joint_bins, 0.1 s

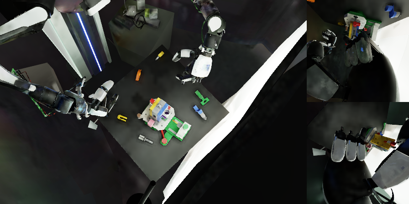R joints -32 -35 47 29 -31 15, 310 -141 139, 30 95 -5, -29 14 95, 75, tips 32 126 71, 38 25 79, 22 74 5, 36 74 -9, 47 74 -25. L joints 8 -64 94 124 -49 -98, 441 121 172, -60 -77 -22, 76 -47 -44, 54, tips 43 -113 77, 42 -32 80, 28 -73 16, 41 -70 3, 56 -67 -11. Camera 691 -271 1244, -19 19 -96, 70 71 0

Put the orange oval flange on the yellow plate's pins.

120 123 129 147 127 132 217 128 128 128 128 128 128 128 128 128 128 128 128 128 128 128 138 137 125 125 133 114 162 128 128 128 128 128 128 128 128 128 128 128 128 128 128 128
